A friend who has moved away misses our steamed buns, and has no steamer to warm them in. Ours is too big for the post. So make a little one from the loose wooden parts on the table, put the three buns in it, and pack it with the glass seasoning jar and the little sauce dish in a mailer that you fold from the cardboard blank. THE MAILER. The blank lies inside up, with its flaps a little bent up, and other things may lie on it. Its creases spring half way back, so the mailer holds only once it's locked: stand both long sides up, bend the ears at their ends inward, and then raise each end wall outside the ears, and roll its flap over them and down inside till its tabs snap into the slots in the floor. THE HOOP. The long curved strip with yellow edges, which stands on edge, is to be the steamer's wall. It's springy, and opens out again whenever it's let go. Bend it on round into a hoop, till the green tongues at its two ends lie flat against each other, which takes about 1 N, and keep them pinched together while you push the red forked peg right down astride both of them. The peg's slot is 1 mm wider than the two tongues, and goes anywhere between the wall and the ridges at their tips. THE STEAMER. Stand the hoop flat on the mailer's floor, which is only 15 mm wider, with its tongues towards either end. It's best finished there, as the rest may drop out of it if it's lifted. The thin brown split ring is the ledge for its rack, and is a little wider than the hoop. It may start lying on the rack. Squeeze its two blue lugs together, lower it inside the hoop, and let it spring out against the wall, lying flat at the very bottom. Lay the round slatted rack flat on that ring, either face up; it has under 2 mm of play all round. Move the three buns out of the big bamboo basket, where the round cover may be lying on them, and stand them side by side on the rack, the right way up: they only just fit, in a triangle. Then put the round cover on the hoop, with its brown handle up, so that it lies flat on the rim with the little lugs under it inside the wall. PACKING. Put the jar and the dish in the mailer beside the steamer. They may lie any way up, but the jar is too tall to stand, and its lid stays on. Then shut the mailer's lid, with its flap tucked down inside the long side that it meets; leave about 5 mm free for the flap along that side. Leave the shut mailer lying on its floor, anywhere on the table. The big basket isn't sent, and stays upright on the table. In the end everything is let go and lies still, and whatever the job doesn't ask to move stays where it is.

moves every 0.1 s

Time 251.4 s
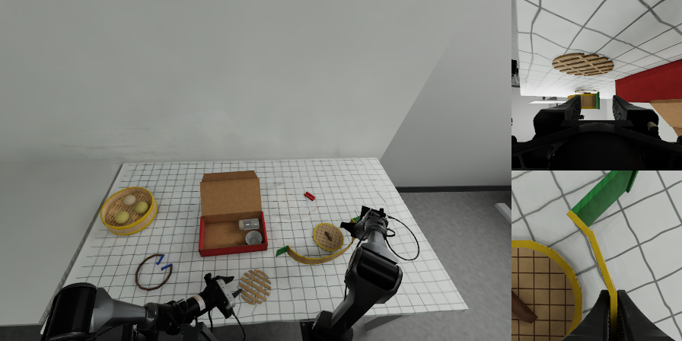C546 R604712360512595529594498467004 L484711314572549548444501583043

R473500485502487499497
R460501489502492499497
R448502493502494500497
R439502497502495500497
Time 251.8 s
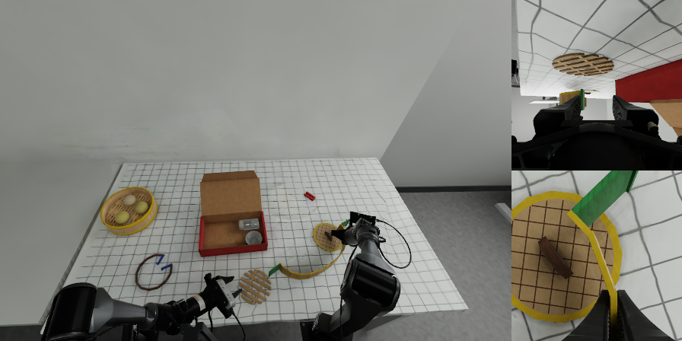C546 R590713355508595530597499478004 L484711314572549548444501583043

R445502498502496499497
R453502499502497499497
R463501500
R469501500502499499497
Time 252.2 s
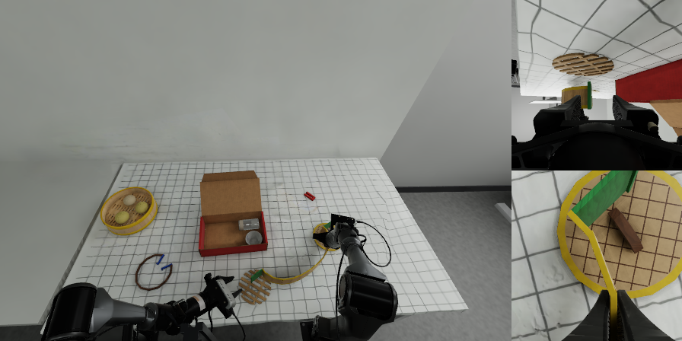C546 R575713353507595531598498482004 L484711314572549548444501583043

R481500501
R491500502
R498499503
R500499504
